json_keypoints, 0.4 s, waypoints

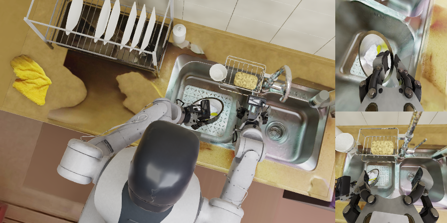R 459 -238 181, 80 14 -59, 16 -99 -1, 121. L 351 -96 -1, 23 -76 -61, -89 -42 18, 11. Camera 63 -32 1831, 14 6 -99, 38 -92 0
{"right": {"points": [363.6, -254.8, 251.8, 447.8, -168.9, 181.9, 470.5, -307.7, 180.3]}, "left": {"points": [323.4, -5.2, 71.9, 337.3, -102.8, 1.6, 365.3, -89.7, -4.0]}}

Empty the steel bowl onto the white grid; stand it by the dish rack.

{"left": {"points": [334.4, -44.0, 34.2, 347.3, -146.0, -28.6, 363.5, -137.2, -36.3]}}
